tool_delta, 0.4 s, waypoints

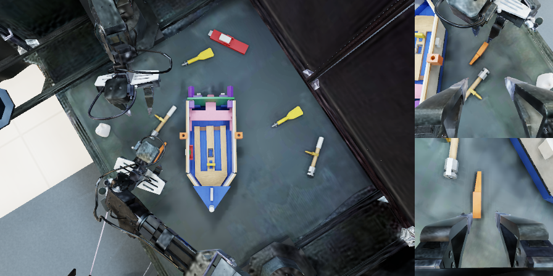R -171 817 -4, 22 91 35, 87 -2 -49, 31. L -186 685 138, 6 73 -68, -100 0 -9, 46. Camera 863, 0 100 9, 100 0 0

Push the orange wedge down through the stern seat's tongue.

R495489497503499501501 L503502502500501500499
